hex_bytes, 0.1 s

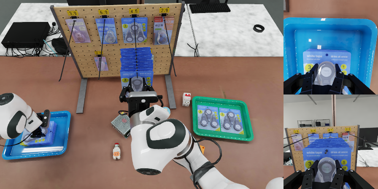R -17 576 439, -6 12 99, 100 1 6, 47. L -543 956 383, 0 100 0, 11 0 -99, 47. Camera 1010, 0 84 55, 100 0 0

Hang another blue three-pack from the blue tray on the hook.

8008017F68008008004328008027B3800800800EAE
